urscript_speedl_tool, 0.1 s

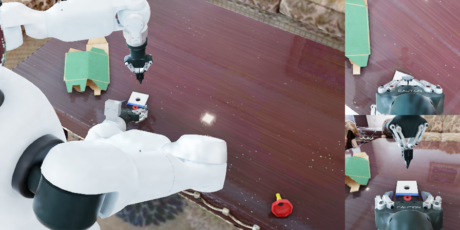R -130 1051 896, 23 47 85, 97 0 -26, 76. L -113 1005 957, 0 100 0, 100 0 9, 0. Camera 1064, 0 78 63, 100 0 0

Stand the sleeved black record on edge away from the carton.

speedl(in_tool([0.014, -0.010, 0.026, 0.01, -0.03, -0.01]), a=5) # right
rq_move(62) # right
speedl(in_tool([0.000, 0.000, 0.000, 0.00, 0.00, 0.00]), a=5) # left
rq_move(255) # left
